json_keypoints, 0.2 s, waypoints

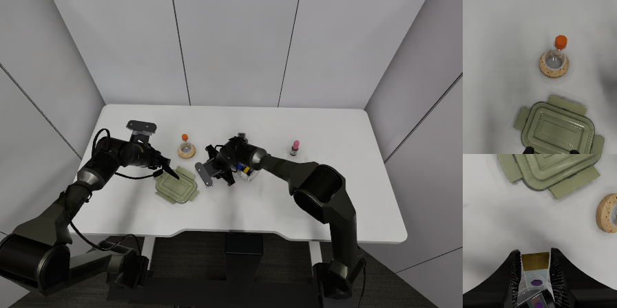R 306 68 104, 22 32 -92, 73 58 38, 21. L 282 242 209, 48 -10 -87, -21 -98 -1, 23. Camera -162 -14 910, 56 3 -83, 5 -100 0
{"right": {"points": [278.9, 30.1, 214.6, 290.8, 56.6, 96.4, 320.5, 80.1, 111.7]}, "left": {"points": [223.7, 254.2, 313.9, 277.1, 221.4, 209.3, 286.1, 263.5, 209.5]}}

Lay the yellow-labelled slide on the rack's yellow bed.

{"right": {"points": [276.8, 24.1, 224.7, 299.5, 35.1, 106.5, 318.1, 55.3, 115.4]}, "left": {"points": [223.7, 254.6, 313.9, 277.1, 221.8, 209.4, 286.2, 263.5, 209.7]}}
